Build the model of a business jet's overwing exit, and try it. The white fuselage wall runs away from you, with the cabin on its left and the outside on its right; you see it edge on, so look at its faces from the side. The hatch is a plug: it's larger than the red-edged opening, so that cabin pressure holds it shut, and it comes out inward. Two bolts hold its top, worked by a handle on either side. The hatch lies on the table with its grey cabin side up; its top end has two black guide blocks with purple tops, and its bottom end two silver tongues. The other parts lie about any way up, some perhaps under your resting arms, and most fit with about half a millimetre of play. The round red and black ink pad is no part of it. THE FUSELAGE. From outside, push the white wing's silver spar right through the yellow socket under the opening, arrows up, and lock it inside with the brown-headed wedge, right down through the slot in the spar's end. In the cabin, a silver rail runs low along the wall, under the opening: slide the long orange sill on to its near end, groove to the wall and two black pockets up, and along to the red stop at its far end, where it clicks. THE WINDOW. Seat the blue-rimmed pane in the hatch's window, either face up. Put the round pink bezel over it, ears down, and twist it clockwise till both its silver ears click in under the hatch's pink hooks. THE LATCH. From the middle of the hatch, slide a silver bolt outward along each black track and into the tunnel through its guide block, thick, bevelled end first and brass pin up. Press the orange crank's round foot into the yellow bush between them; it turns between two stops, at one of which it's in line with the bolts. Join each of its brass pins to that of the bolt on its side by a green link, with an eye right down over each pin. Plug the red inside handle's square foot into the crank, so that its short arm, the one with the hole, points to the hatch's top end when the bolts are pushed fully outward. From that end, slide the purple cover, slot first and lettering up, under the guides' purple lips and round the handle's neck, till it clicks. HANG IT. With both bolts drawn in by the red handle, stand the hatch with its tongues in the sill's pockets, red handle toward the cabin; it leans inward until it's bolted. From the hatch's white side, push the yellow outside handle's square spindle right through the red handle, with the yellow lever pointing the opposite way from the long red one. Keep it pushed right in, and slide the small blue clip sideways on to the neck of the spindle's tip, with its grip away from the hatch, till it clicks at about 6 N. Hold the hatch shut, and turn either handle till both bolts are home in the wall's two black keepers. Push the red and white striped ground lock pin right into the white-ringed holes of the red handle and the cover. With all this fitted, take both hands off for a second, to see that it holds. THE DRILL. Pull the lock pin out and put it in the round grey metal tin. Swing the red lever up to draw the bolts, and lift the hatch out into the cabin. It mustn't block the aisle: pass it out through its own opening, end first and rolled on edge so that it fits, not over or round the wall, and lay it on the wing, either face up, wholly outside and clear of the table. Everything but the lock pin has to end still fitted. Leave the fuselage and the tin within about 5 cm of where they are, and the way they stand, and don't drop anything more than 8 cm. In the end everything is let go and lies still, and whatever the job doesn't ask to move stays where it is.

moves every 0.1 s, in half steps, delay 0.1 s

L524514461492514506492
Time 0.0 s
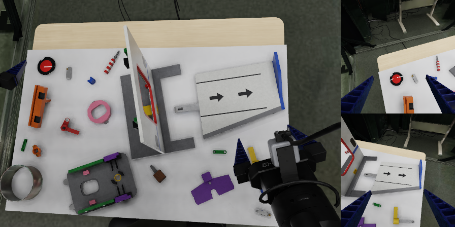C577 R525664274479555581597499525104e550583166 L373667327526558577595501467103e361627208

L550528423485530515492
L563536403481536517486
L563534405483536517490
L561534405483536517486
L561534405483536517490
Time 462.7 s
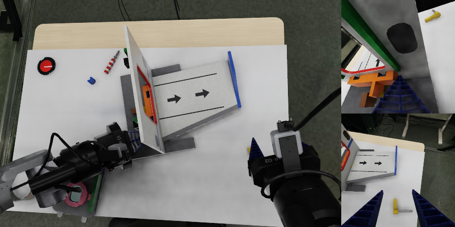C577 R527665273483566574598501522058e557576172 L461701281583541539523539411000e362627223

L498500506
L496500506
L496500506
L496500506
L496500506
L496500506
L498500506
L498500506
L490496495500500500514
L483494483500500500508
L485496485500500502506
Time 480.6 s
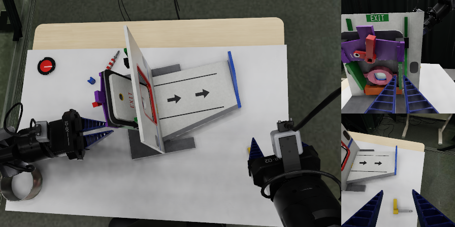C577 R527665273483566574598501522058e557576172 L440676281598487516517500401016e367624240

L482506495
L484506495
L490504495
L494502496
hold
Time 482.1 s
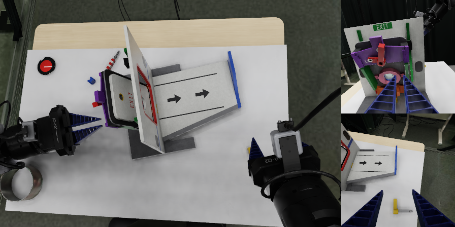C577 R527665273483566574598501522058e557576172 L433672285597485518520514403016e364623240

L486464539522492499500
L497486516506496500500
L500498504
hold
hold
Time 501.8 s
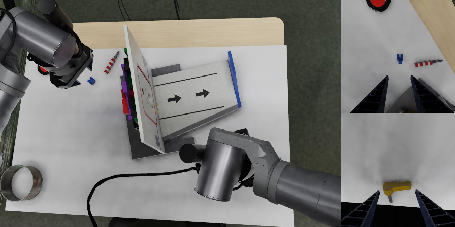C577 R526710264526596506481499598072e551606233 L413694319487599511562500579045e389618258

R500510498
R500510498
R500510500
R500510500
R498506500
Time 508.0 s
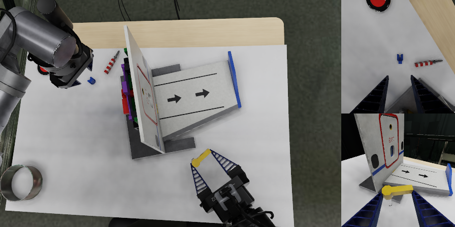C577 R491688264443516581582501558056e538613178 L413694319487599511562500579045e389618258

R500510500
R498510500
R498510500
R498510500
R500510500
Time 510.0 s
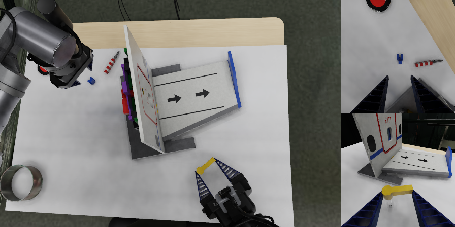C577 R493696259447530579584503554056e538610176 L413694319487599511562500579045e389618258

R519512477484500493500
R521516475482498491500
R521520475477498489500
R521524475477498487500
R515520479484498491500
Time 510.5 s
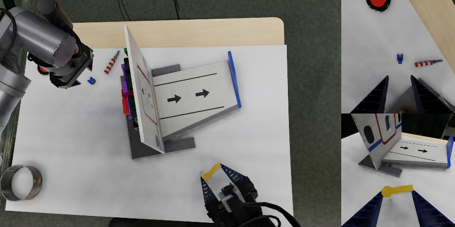C577 R497697255448542575583505555057e544604174 L413694319487599511562500579045e389618258

R513522477484498491500
R513524477479498489507
R511522479479498489500
R505514486484496493500
R504510494488496495500
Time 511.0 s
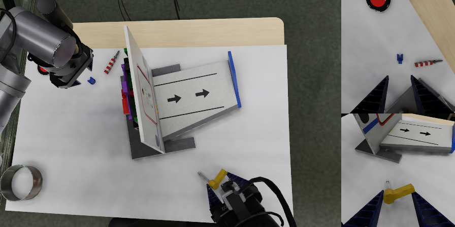C577 R500703251452559565583507556055e549600176 L413694319487599511562500579045e389618258

R504510496488498493507
R504508496490498495500
R502506496492498496500
R504508496492498494507
R502508496490498495500
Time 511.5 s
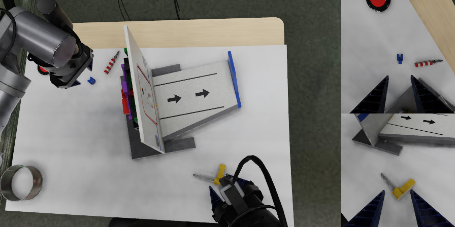C577 R501706249454567558582508557051e553598180 L413694319487599511562500579045e389618258

R502508498492498494500
R502506498492498496507
R500506498494498496500
R502506500494498496500
R500508498492498494507
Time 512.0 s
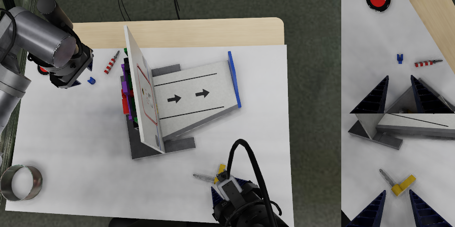C577 R502708248456573552581509557047e555597184 L413694319487599511562500579045e389618258

R502508498492496494500
R500506498492496494500
R504508498490498495507
R500506498492498496500
hold
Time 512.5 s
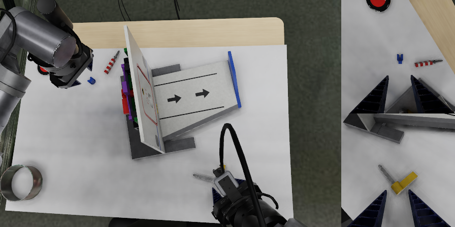C577 R502710247458579545581509558043e557597188 L413694319487599511562500579045e389618258

R500500500500500500507
hold
hold
R500500500500500500507
hold
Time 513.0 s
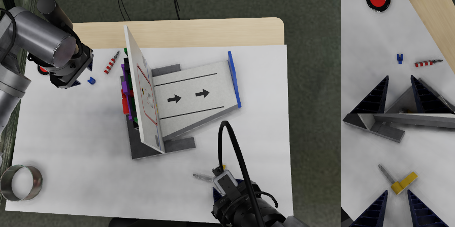C577 R502710247458579544580509559040e557597189 L413694319487599511562500579045e389618258

hold
R502500500500500500507
hold
hold
R502500498500500500507
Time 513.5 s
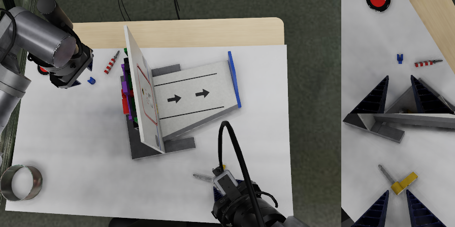C577 R502710248458579544580509559036e557597189 L413694319487599511562500579045e389618258

R502500498
R502500500
R502500500500500498507
hold
hold
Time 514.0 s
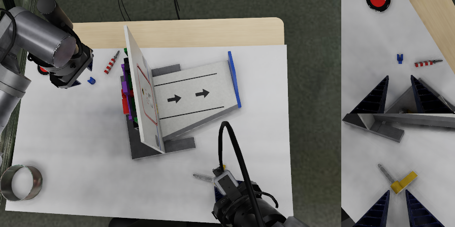C577 R503710247459580544580509559032e557597189 L413694319487599511562500579045e389618258

R498500502500500500507
hold
hold
R498500500500500500507
hold
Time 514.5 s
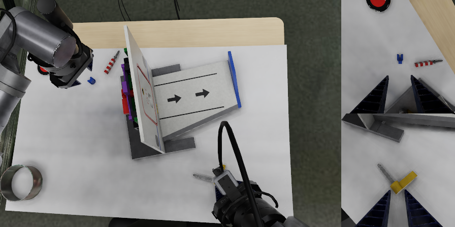C577 R503710247459580544580509559028e557597189 L413694319487599511562500579045e389618258

hold
R500500500500500502507
hold
hold
R502500498500500498507
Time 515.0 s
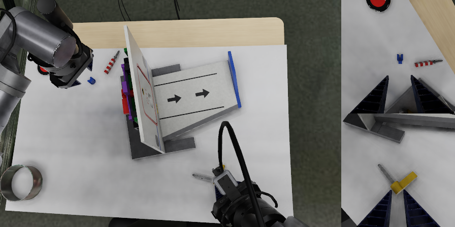C577 R502710248458579544580509559024e557598189 L413694319487599511562500579045e389618258

hold
hold
R498500502500500500507
hold
hold
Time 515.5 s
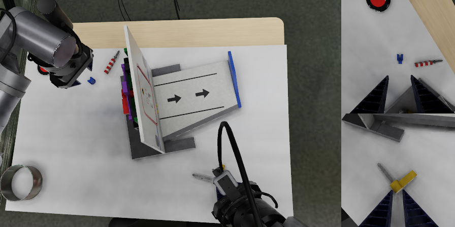C577 R503710247459580544580509559021e557597189 L413694319487599511562500579045e389618258

R498498500500500502507
hold
hold
R504502500500500500507
hold
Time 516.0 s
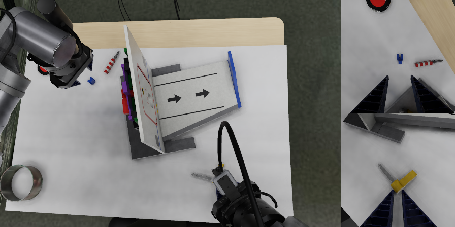C577 R502710247458579544580509559017e557597189 L413694319487599511562500579045e389618258

hold
R502500498498500498507
hold
hold
R498500500500500500507
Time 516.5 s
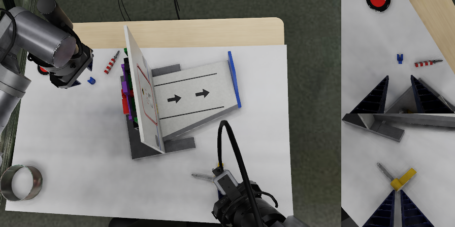C577 R503710247459580544580509559013e558597189 L413694319487599511562500579045e389618258

hold
hold
R498500502500500502507
R498500502
hold
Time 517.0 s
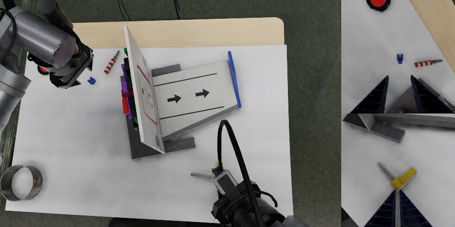C577 R502710247458580544580510559009e558597190 L413694319487599511562500579045e389618258

R504500498500500498507
hold
hold
R498500500500500500507
R498500500
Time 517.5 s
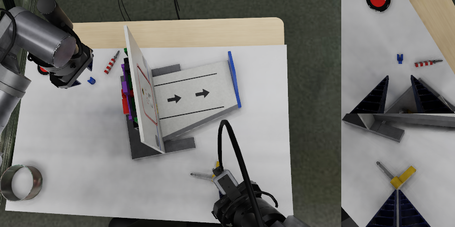C577 R502710247459580544580509559006e558597190 L413694319487599511562500579045e389618258

hold
R498498502502500500507
hold
hold
R500500500500500502507
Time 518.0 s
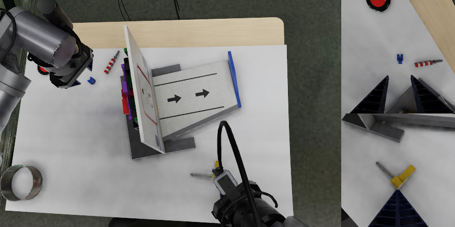C577 R503710247459580544580509559002e557597189 L413694319487599511562500579045e389618258

hold
hold
hold
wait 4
R506484496500500500514
R512468491500500500511
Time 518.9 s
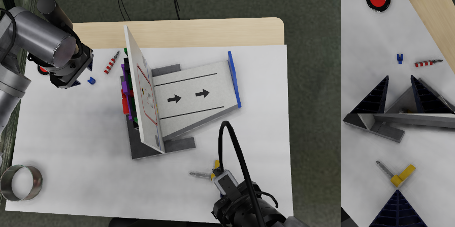C577 R502710247458579544580509559000e557597189 L413694319487599511562500579045e389618258

R510472497502486502517
R506484506504474506510
R509492514506466506516
R509498512506466506511
R506500510504478504507
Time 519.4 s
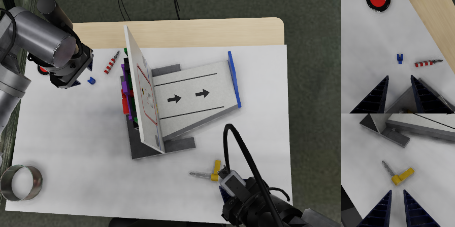C577 R504705248447576538568511573027e564590200 L413694319487599511562500579045e389618258

R506500508502480502512
R502498508502478504511
R507498514504478504506
R506500508504478504511
R506500508504478504511
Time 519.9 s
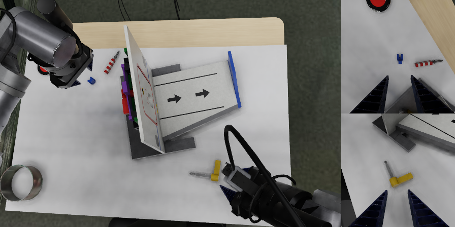C577 R505704250438573529552511584043e566587214 L413694319487599511562500579045e389618258

R506500508504480504506
R504500508504484502500
R502502506502484502511
R500500508502482504511
R503500510504482504506
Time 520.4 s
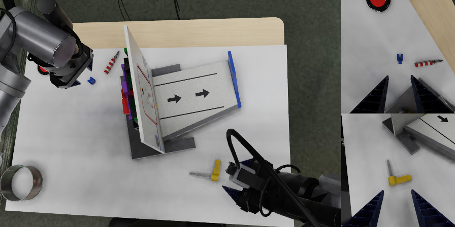C577 R507704252432570521538510592058e565587222 L413694319487599511562500579045e389618258

R502500508504484504500
R502500506502482504511
R502500508502480504511
R503500510504480504506
R502500508504484502500
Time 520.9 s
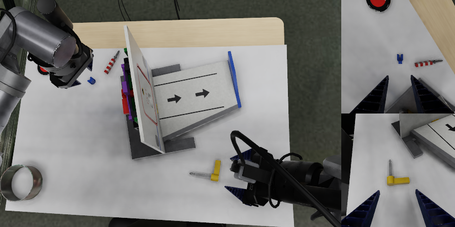C577 R507703254426567511522508597071e563588228 L413694319487599511562500579045e389618258

R502500504502492500500
hold
hold
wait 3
R492508500498500498500
R488514501498500496500
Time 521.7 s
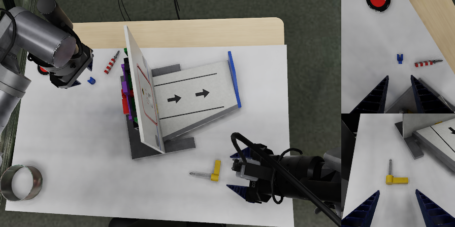C577 R508704254426567508517507598072e562589230 L413694319487599511562500579045e389618258

R484512501498500494500
R486510501498500494500
R490506501
R492508500498500498494
R492508498498500498494
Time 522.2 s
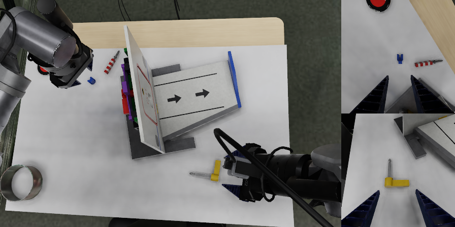C577 R505706255428570507518509598071e561590232 L413694319487599511562500579045e389618258

R492508500500500498500
R492508500498500496500
R492508500
R492504500
R494506498
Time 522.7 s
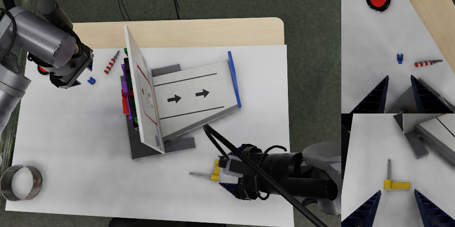C577 R503708255430571506518510598067e560591233 L413694319487599511562500579045e389618258

R494508500
R494508500
R496508500
R496508500
R494508500
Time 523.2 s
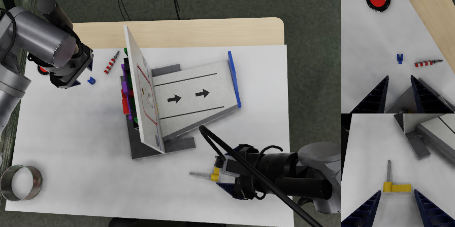C577 R502710255430571506518510598067e559592234 L413694319487599511562500579045e389618258

R494508500
R494508500
R498504502
hold
hold
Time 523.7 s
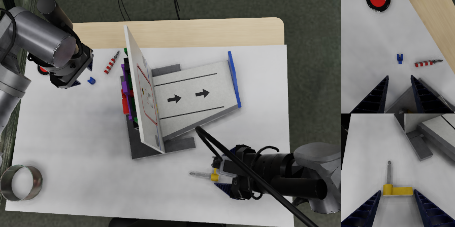C577 R500711255430571505517510598067e558593234 L413694319487599511562500579045e389618258

hold
R500502502
R498504502
R498502500500500500460
R498500500500500500460
R500500500500500500460
R500500500500500500460
R500500500500500500460
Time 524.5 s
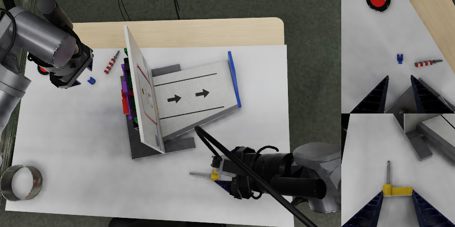C577 R500711255430571506518510598055e559593234 L413694319487599511562500579045e389618258

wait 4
R500470500
R500440500
R495422514502496502490
R487422529502494502490
R483426561504488504490
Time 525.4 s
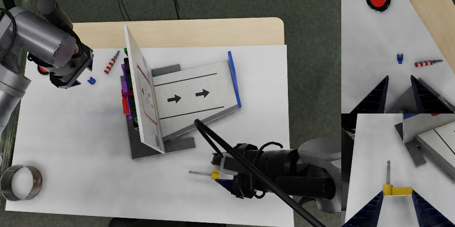C577 R500700257430571505517510598055e562584236 L413694319487599511562500579045e389618258

R480432579504484506490
R481434593506482504490e488472537
R483436591506482504490e488480531
R479434595508484506490
R481436595508484504490
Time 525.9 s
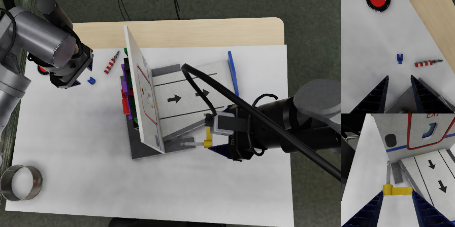C577 R495683277427568498503507600055e559575245 L413694319487599511562500579045e389618258

R481436593506482504490
R483434595506484504490
R483436595506484504490e462504544
R483436595506484504490e454510546
R485460563506492504490
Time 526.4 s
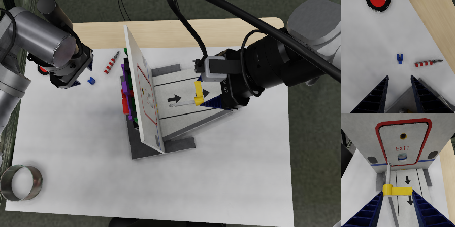C577 R490666299425565489487503599055e552573256 L413694319487599511562500579045e389618258

R491484528
R494498502
R490498503
R490496503500496500490
R490498501
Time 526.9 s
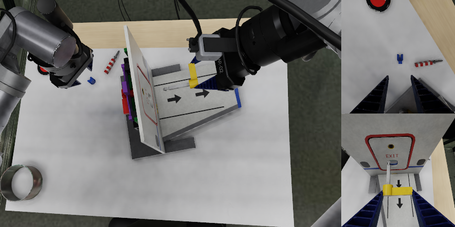C577 R488662305425565489485500599055e548573260 L413694319487599511562500579045e389618258

R492498504
R492498502
R492496504
R490498503
R490498503
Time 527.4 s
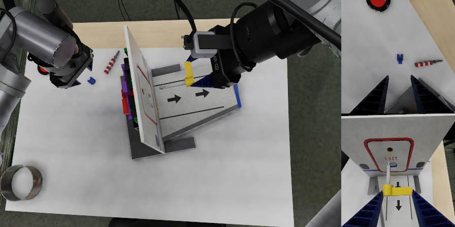C577 R486661306425565488484500599055e547573261 L413694319487599511562500579045e389618258

R490498501500498500490
R492498500
R496498500
hold
hold
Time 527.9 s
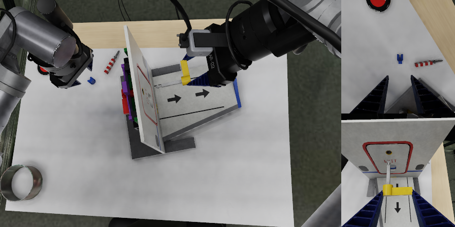C577 R484661307425564487484500599055e546573262 L413694319487599511562500579045e389618258

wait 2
R494502498
R490502497
R488502497
R490502497
R490502497
R490502495
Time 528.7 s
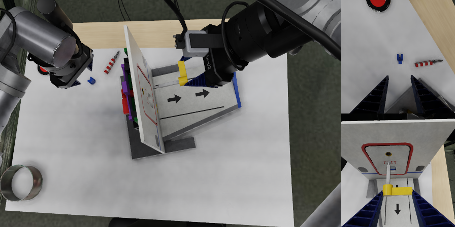C577 R482661306425565488484500599055e546573262 L413694319487599511562500579045e389618258

R490502497
R488502497
R488502497
R488502495
R490502495
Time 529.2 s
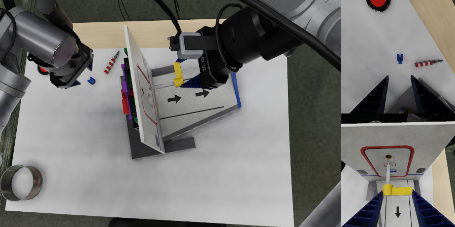C577 R480662306425565488484500599055e545573262 L413694319487599511562500579045e389618258

R490502497498500500490
R492502498
R496500498
hold
hold
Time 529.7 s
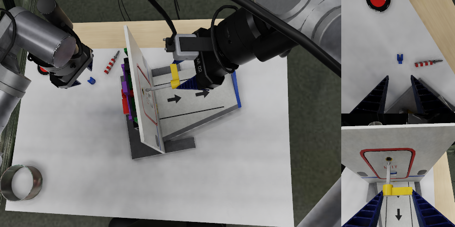C577 R478662305425564487484501599055e545573263 L413694319487599511562500579045e389618258

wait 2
R498500500
R494500498
R490500499
R490500499
R490502499
R488502497
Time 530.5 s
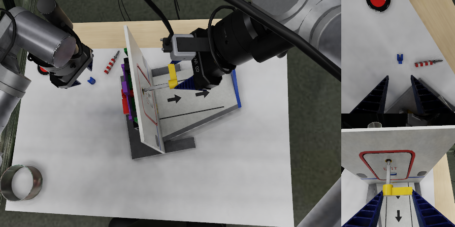C577 R477662305425565487484501599055e545573263 L413694319487599511562500579045e389618258

R488500497
R488500497
R488500497
R486500497
R486500499
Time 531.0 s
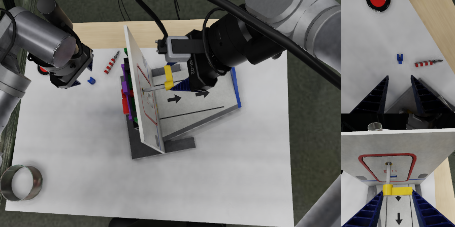C577 R474662305425565487484501599055e544573263 L413694319487599511562500579045e389618258

R490500499
R492498498
R490498499
R488500499
R490500499
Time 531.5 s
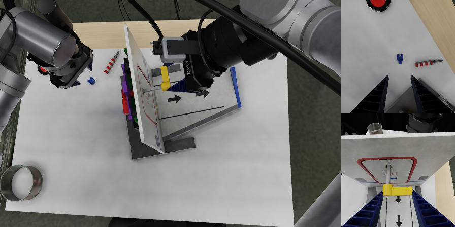C577 R473662304425565487484501599055e544573264 L413694319487599511562500579045e389618258

R490500497
R488498497
R486498497
R490498499
R490498499
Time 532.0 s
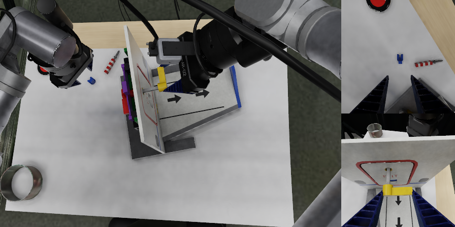C577 R471662304425565487484501599055e543573264 L413694319487599511562500579045e389618258

R488498497
R484498497
R488500497
R490500499
R488498499
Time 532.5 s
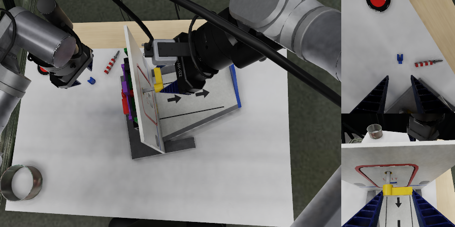C577 R469662304425565487484501599055e543573264 L413694319487599511562500579045e389618258

R486498497
R490498497
R490500497
R488500497
R486500497
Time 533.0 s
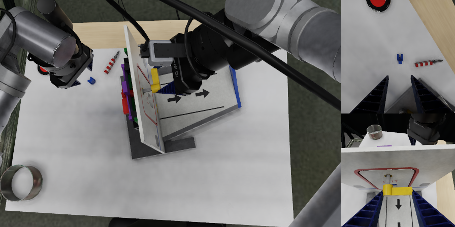C577 R467662303425565487484501599055e543572265 L413694319487599511562500579045e389618258

R490498499
R490498499
R488498497
R486500497
R490500497
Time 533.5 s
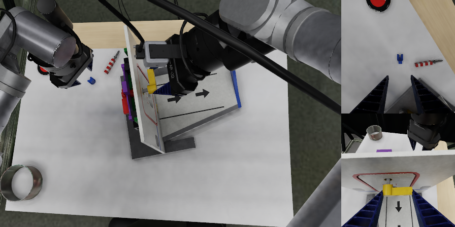C577 R465662303425565487484501599055e542572265 L413694319487599511562500579045e389618258

R492498498
R492498498
R490500499
R488500497
R488498497
